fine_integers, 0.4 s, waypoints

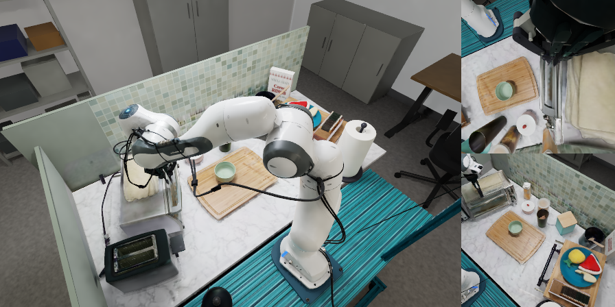R 482 323 243, -4 -13 -99, 32 94 -14, 11. Camera -148 445 1100, 54 -37 -76, -57 -82 0
48202,32272,24274,-5087,-30748,2184,1150

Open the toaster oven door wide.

47888,32373,24093,-5104,-30750,2117,1115
